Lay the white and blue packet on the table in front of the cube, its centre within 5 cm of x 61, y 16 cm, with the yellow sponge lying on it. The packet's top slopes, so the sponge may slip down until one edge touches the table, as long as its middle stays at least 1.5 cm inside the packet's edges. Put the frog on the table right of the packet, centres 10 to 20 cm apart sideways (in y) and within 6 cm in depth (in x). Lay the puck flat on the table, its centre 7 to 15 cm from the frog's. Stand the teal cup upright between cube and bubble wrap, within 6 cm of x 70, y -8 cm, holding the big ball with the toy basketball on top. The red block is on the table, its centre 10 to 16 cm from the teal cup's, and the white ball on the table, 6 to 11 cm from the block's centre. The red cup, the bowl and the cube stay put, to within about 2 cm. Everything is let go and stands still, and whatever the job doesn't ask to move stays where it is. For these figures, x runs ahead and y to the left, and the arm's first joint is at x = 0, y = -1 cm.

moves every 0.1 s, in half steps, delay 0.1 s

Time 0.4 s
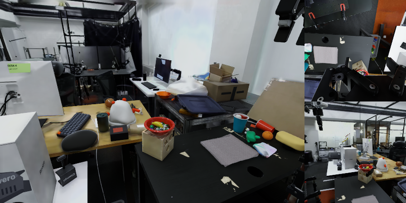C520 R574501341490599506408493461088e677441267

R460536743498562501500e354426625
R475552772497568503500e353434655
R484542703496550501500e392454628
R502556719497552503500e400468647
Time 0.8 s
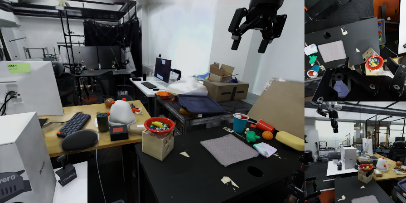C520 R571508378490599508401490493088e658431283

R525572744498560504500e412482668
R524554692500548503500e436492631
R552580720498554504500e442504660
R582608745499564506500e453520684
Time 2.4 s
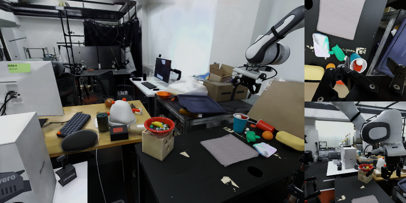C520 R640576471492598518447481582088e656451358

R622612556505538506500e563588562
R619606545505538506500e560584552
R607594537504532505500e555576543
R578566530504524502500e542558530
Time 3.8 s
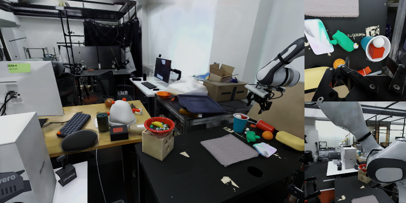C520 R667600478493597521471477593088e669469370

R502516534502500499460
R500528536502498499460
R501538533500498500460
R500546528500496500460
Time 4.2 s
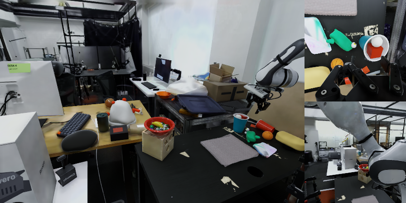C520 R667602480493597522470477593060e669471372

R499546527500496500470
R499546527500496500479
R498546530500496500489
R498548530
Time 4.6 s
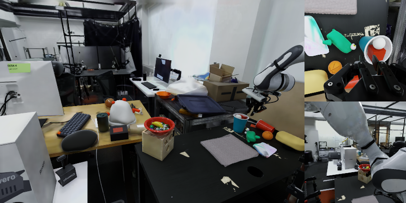C520 R667608483492597522470477593026e670477374

R497552528
R499554527
R499554527
R500550523
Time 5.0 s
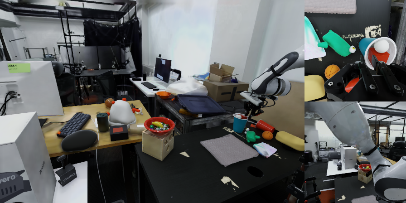C520 R666616485491597521470477593025e670484377

R502546522
R504534512502496496500
R505520503502496496500
R507510502503496495475
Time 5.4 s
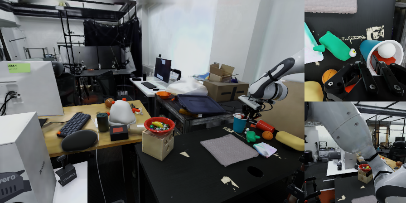C520 R665622485491597521470478593025e670490379

R507502505505496496475
R505498506505496496478
R507498505503496497488
R505500503502496496494
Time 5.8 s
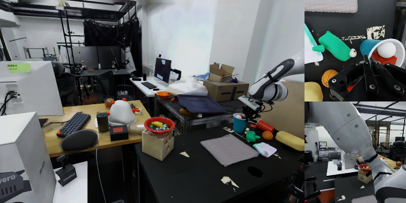C520 R665623485491597521470477593006e670490379

R505500503502496496494
R505500503502496496494
R505500503
R505500503
R505500503
R506500501
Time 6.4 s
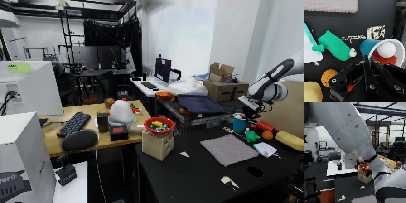C520 R665623486492597521469477592006e669490379

R505492496
R503482495
R501466489
R497452484
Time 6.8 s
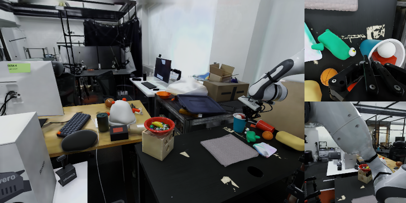C520 R666623486493597522468477592006e669490379

R488434479
R481420469
R477410475
R476402483
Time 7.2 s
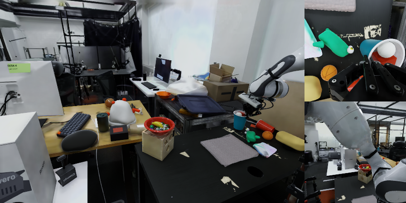C520 R665616486493597523467476591006e669485378

R479424484
R485450479494504505494
R489474473493506503494
R489488473494506505494
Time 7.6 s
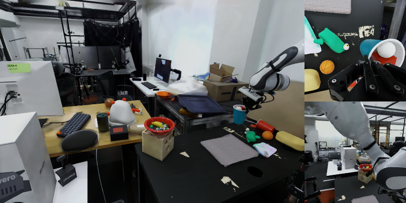C520 R664606488494597525465475590006e667479376

R490492475494506505494
R490490478494506505494
R492488481494506505494
R492486481494506505494
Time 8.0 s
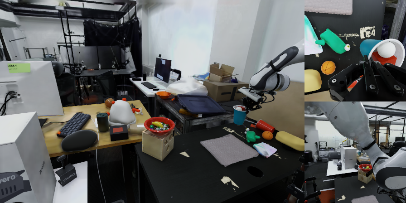C520 R663607487494597524465475591006e667478376

R493486482494506505494
R477488472494498505494
R461490462494490505494
R435486452494476505494
R416478447495464504494
R434474456497470503494
R431468456497466503494
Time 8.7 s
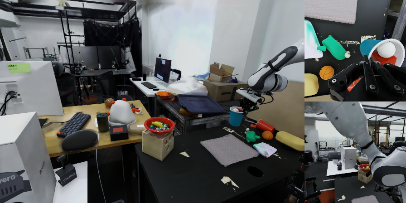C520 R655608483491597522456476587006e666477375

R430466454497460503494
R442470460497466503494
R434470456496462501494
R430470454496458501494
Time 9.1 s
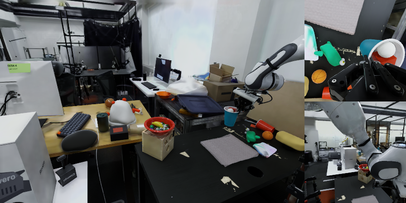C520 R644606480487597520441476577006e666475374

R443472458496466501494
R436470456494462502494
R431470453493456501494
R449472459493466501494
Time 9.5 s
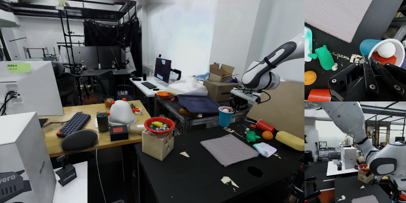C520 R634605477483597518428476565006e665474374

R443472458494462499494
R439472457494456499494
R425474452494452499494
R416476450496452501494
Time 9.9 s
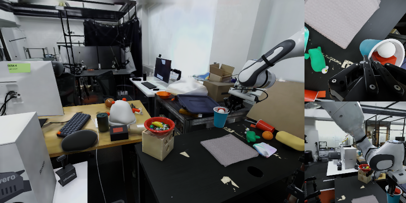C520 R624603474481597513416477549006e664473374

R428478455496460501494
R428482455494462499494
R425486455496462498494
R425488458496464498494
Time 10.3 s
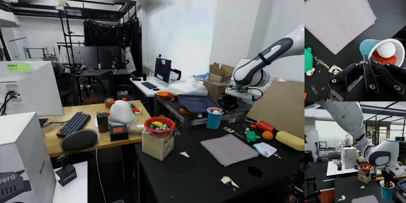C520 R612602469478597509408477531006e662473374

R418490458496460498494
R413492459494458499494
R425494468496462501494
R423498472496460501494
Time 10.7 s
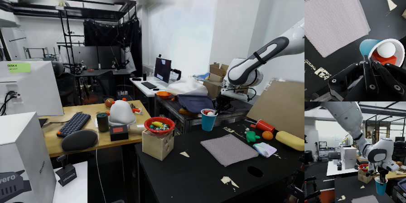C520 R600601463478597504403478512006e659473374

R420500477497458500494
R432500483497464500494
R425500483497462500494
R420502480496458501494
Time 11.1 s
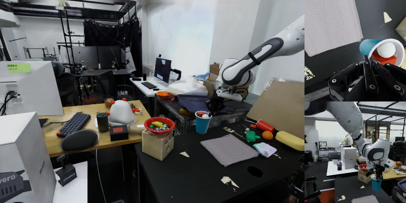C520 R589602459478598500403478494006e655475375

R433500484496464501494
R430506487496464501494
R429512488497460500494
R439520485497464500494
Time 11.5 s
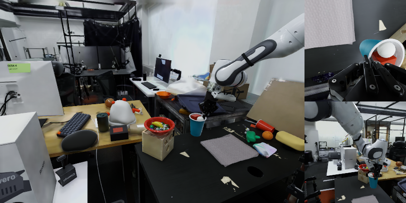C520 R578604456479598495406478475006e651478377

R448528483496470501494
R462534485496482501494
R470536488496490501494
R475538494497494500494
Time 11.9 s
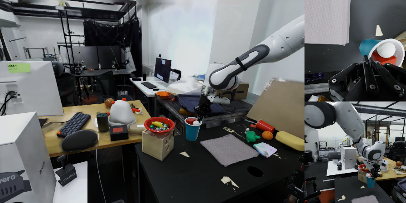C520 R571609453480598492410478463006e647483379

R476538499
R478538502
R481534505
R483528508
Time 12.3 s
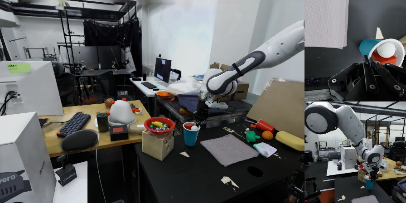C520 R568617450481598489410478461006e645489380

R486522511
R487516513
R487514513
R488512510
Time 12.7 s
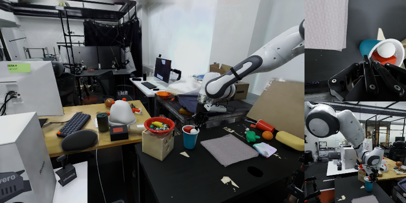C520 R568621450481598489410478461006e643492381

R488508510
R491502508
R494496505
R497496505503500503516
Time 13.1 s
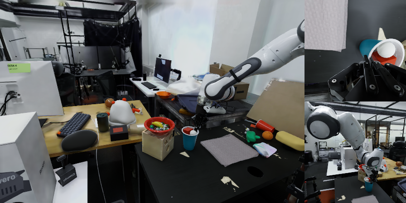C520 R567622450481598489410478461006e643493381

R497496505503500503516
R495496504503500503515
R495494504501500502506
R494494502
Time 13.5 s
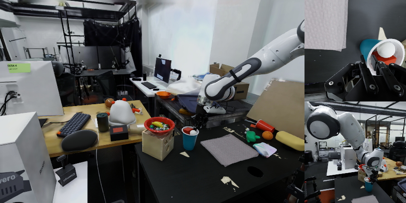C520 R567623450481598490410478461022e643493381

R494494502
R494494502
R494494502
R494494502
R496494501
R497494503
R498494501
R498494501
R498494501
R498494501
R498496501
R500496500
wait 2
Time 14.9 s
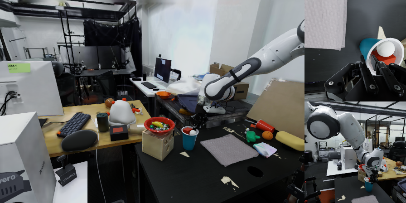C520 R566622451480598490411478461022e643493381

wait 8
R510478497
R516458495
R515432483502500499524
R513412469501498494524
R495428453506492482521
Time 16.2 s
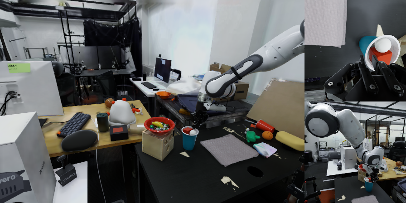C520 R567615452479597492411478460034e643489380

R482450443509490472512
R480474444509492472500
R480490452507496471500
R486496467509498472500
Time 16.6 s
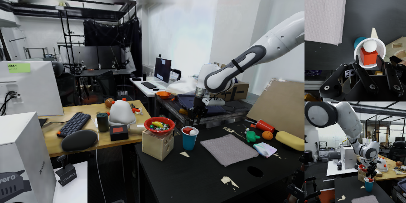C520 R562609446486599495412486454046e641481377

R492496478508498475500
R497496484507500477500
R504502489503502482500
R509508495503504487500
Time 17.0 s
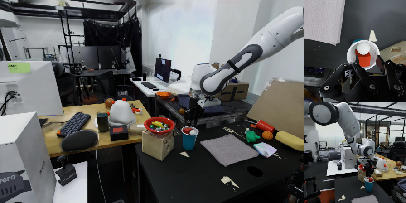C520 R558608443495600499413495451046e634479375

R511514501502504490500
R510518502501506492500
R507522502499506493500
R503518500501506494500
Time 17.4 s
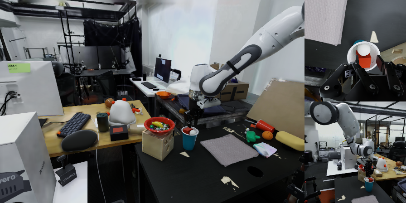C520 R558609442497600500413498450046e632479375

R500516500501506494500
R498514501501506494500
R498514501501506494500
R500514503501504494500
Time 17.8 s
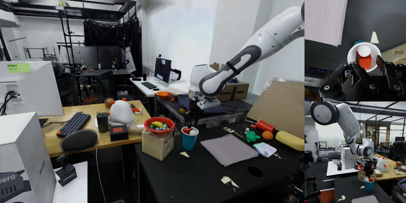C520 R559610442498600500413498451046e632479375

R500512503501504494500
R501512504499504496500
R501512504499506496500
R501512504499506496500
R500512503499506496500
R500512503499506496500
R500512503499506496500
R500512503499506496500
R500512503499506496500
R500512503
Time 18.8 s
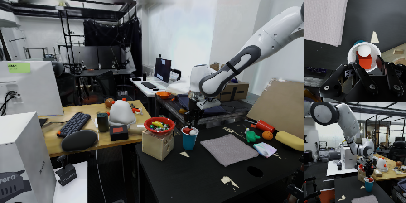C520 R559610442498600500413499451046e632479375

R498508501
R498504501
hold
hold
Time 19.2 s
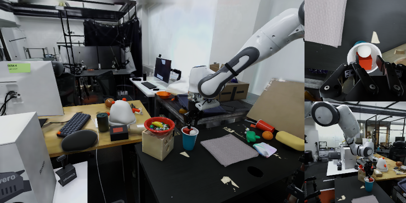C520 R558611442499600500412499452046e631480375

hold
hold
hold
hold
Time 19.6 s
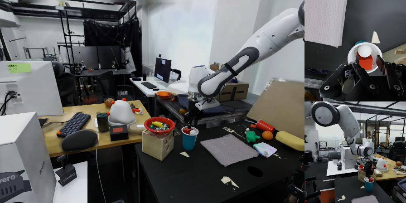C520 R559611442500600500412500453046e631481375

R501512502500496500500
R503522503500494500500
R501530504500492500500
R500536503501490502500
R497536505501492502500
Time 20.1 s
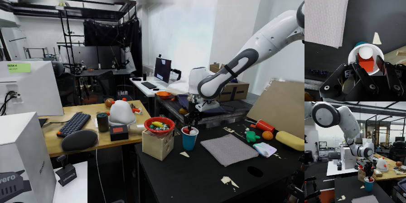C520 R559615442501600499412501452046e630482376

R495536507501492504500
R493534508501494504500
R492532509502494506500
R492524506502494506500
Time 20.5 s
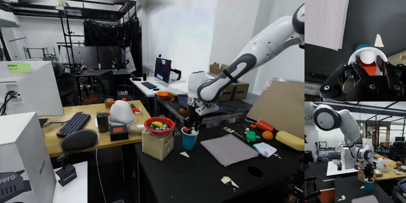C520 R560619442502600499413502451046e629485376

R491514505502494506500
R492506506502494506500
R492502506502494506500
R493500508504494505500
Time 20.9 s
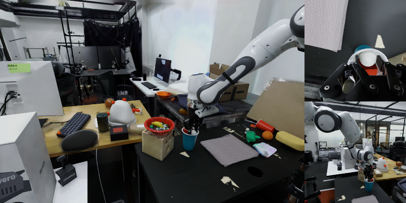C520 R560621442502600498413501451046e629487377

R494500505502494506500
R494500505502494506460
R494500505502494506460
R494500505502494506460
R494500505502494506462
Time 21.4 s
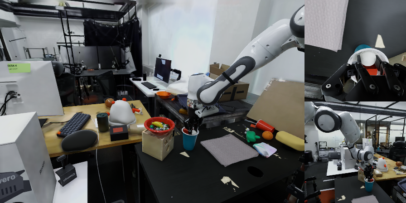C520 R560621442502600499413501451038e629487377

R495502504502494506462
R496502501501496504462
hold
hold
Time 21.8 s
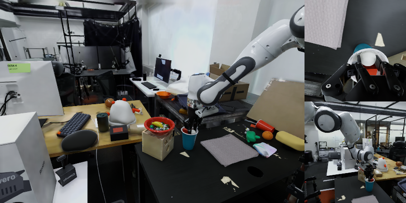C520 R559621443501600500414501449038e629487377

hold
hold
R502490493
R504478492
R507460489
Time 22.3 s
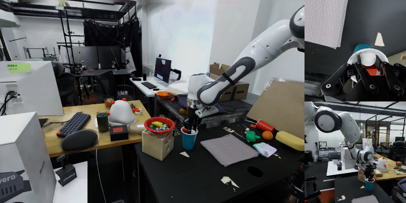C520 R559621443500600500414500449038e629487377

R508442488
R507420489
R507404492
R510422487
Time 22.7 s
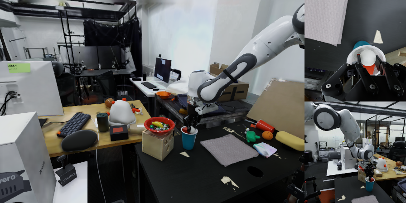C520 R558616444499600502414500449038e630484376

R513446482495500497490
R516470475493500495490
R516484472492502496490
R516488475492502496490
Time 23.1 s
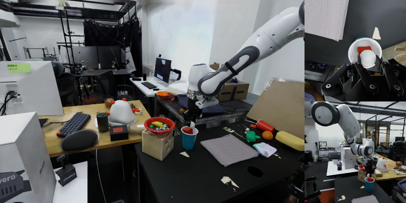C520 R557609445499600503415501448038e631480375

R515488477492502496490
R515486480493502498490
R513484482493502498490
R513484482493502498490
R512484480493502498490
R512484480493502498490
R512484480493502498490
R511484481493502498490
R511484481493502498490
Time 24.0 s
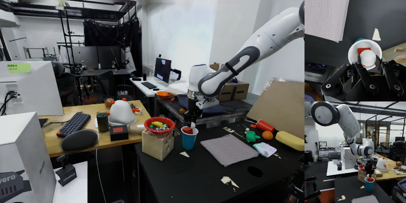C520 R558610445499600503414500448038e631480375

R512484483495502497490
R510486484495500497490
R510488484495500497490
R509488485495500497490
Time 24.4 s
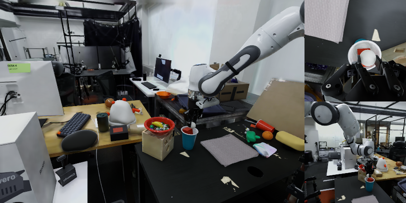C520 R558609444499600502414500448038e631479375

R510488487
R510488487
R510488487
R508488488
R508488488
R508488488
R508488488
R522502467
R533518448
R545518428
R549512417
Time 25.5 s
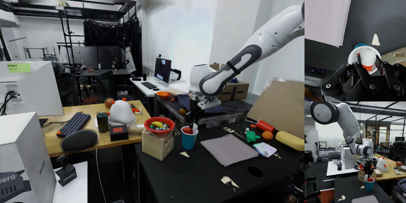C520 R561610440501600499415500448038e632477374

R547500424
R548498423506506501490
R550500421508506501490
R548506420508504501490
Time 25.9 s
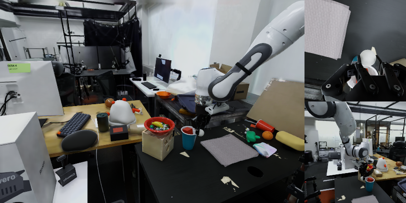C520 R567613427500600497415499447038e636471372

R547520418508504501490
R543530419506504501490
R537538421506504501490
R524526447507504502490
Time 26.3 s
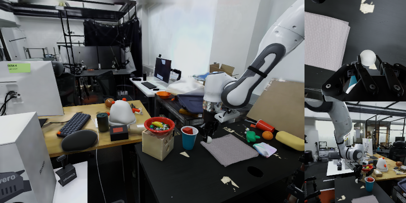C520 R574617415501600497415499447038e637467370

R518534452507504502490
R514540453508504501490
R514548450508504501490
R506560454507504502490
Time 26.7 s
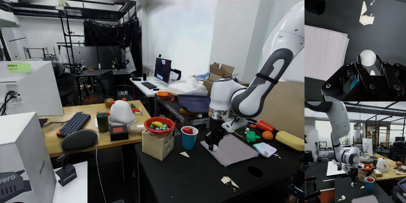C520 R578623407501600497415499448038e636467369

R499568460505504503490
R491576476505504503490
R486580488504504505490
R483564498504502505490
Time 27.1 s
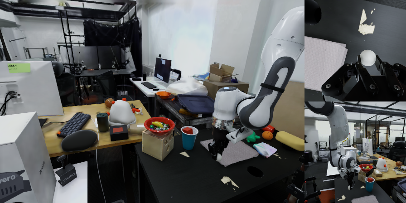C520 R581631400502600498415501448038e631470370

R478560510504502505490
R477556519505502503490
R475554520505502503490
R475546517505502503490
